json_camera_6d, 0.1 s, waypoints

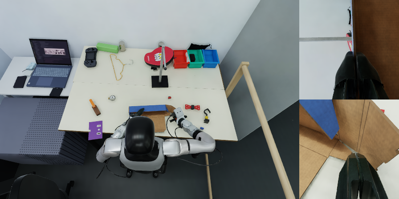R 157 98 1129, -42 -38 82, 87 -42 25, 0. L -44 68 1079, 66 -65 39, 0 51 86, 2. Camera 1072, 1 -49 -87
{"right": {"position": [0.157, 0.098, 1.129], "rotation": [-0.249, -0.824, -0.510, 0.874, -0.417, 0.248], "gripper": 0.000}, "left": {"position": [-0.044, 0.068, 1.079], "rotation": [0.754, 0.566, -0.334, -0.004, 0.512, 0.859], "gripper": 0.002}}

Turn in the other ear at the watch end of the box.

{"right": {"position": [0.143, 0.103, 1.154], "rotation": [-0.266, -0.837, -0.478, 0.875, -0.418, 0.245], "gripper": 0.000}, "left": {"position": [-0.044, 0.069, 1.080], "rotation": [0.748, 0.568, -0.344, -0.003, 0.520, 0.854], "gripper": 0.000}}
